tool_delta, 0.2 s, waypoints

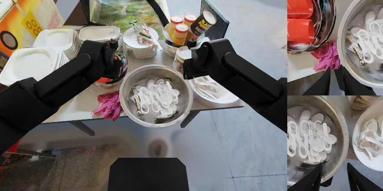R 192 421 339, -7 97 24, 96 1 27, 45. L -130 424 338, 6 97 23, 97 0 -25, 21. Base. Camera 638, 0 87 50, 100 1 0

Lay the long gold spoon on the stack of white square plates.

R501499500501501500499 L499500501500500500500 B520500500
